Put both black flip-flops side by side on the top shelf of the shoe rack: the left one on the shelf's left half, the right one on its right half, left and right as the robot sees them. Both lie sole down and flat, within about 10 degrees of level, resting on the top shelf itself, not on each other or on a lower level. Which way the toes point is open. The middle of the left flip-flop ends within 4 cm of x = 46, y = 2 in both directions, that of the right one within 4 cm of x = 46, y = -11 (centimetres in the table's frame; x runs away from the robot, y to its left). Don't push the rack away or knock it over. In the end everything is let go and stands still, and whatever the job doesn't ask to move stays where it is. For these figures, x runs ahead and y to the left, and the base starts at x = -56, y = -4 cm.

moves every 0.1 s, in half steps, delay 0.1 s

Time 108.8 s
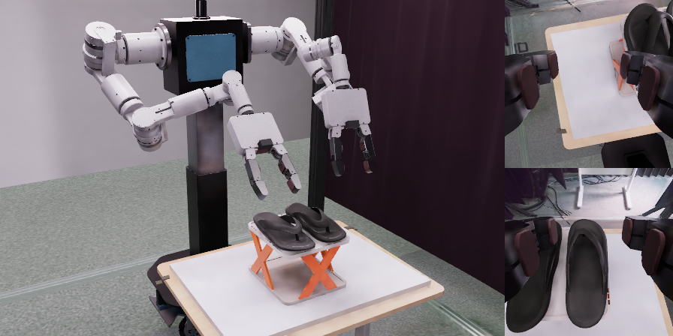C520 R517654624534565432411501455101e406617682 L584657670514589456404501473101e589610779 E500548

R475464511
R486484508
R498496503
hold
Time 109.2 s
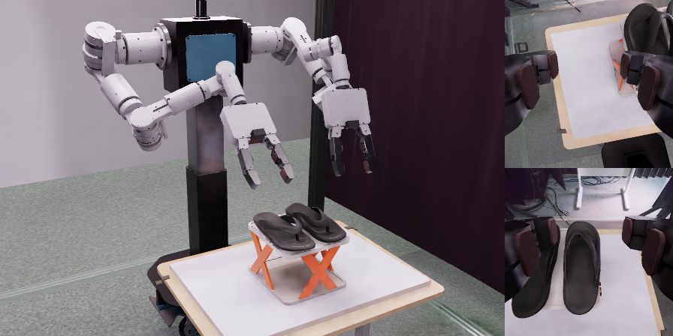C520 R512648626534565432411501455101e405617680 L584657670514589456404501473101e589610779 E500548

hold
hold
hold
hold
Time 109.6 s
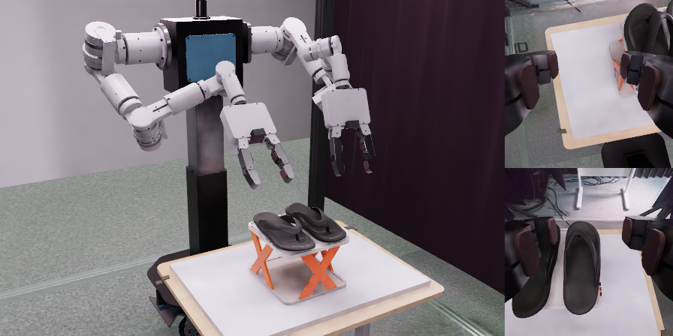C520 R512648626535565432411501455101e405617680 L584657670514589456404501473101e589610779 E500548

hold
hold
hold
hold
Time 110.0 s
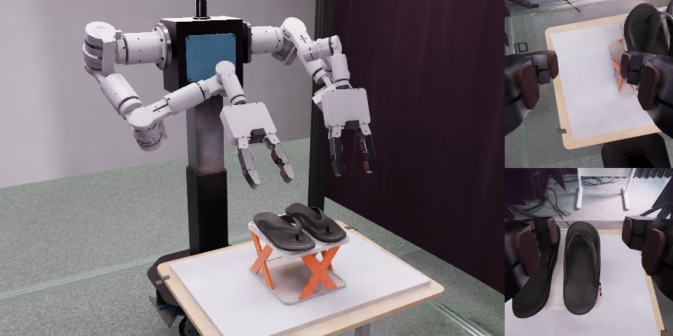C520 R512648626535565432411501455101e405617680 L584657670514589456404501473101e589610779 E500548

hold
hold
hold
hold
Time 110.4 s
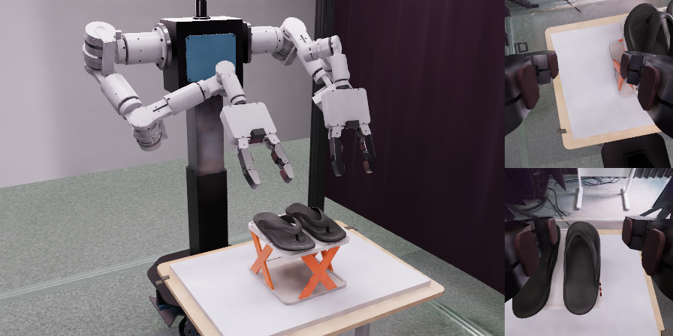C520 R512648626535565432411501455101e405617680 L584657670514589456404501473101e589610779 E500548

done
